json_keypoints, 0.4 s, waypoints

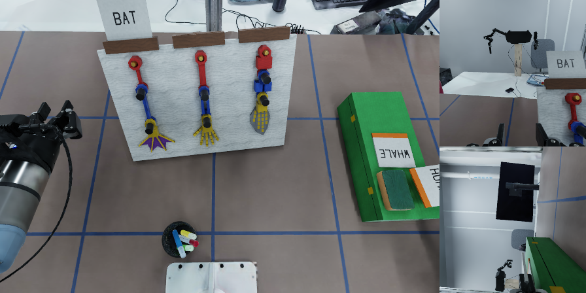R 282 -679 135, 99 13 2, 3 -4 -100, 5. L 462 326 331, 92 10 -37, 11 -99 0, 44. Camera 199 -14 797, 34 -2 -94, -1 -100 2
{"right": {"points": [162.7, -694.3, 132.5, 281.3, -678.6, 147.6, 282.0, -679.6, 123.0]}, "left": {"points": [351.0, 313.9, 375.4, 465.4, 294.6, 331.3, 458.4, 357.8, 331.3]}}

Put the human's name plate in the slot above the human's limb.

{"right": {"points": [197.1, -688.7, 152.0, 314.8, -674.3, 172.8, 317.0, -678.0, 153.0]}, "left": {"points": [350.9, 314.1, 375.4, 465.3, 294.4, 331.5, 458.4, 357.9, 331.4]}}
